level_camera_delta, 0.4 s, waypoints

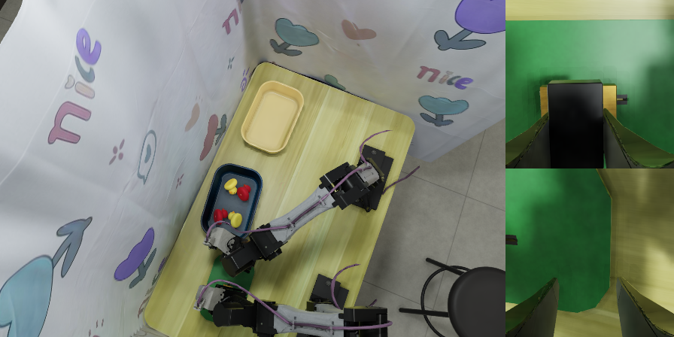R -45 1298 21, -48 88 -7, 30 24 93, 38. L -89 1285 -87, -61 76 23, 29 -6 96, 30. Camera 1348, 0 97 23, 100 0 0

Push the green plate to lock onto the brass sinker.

R498520504502502502499 L503500496499498499470
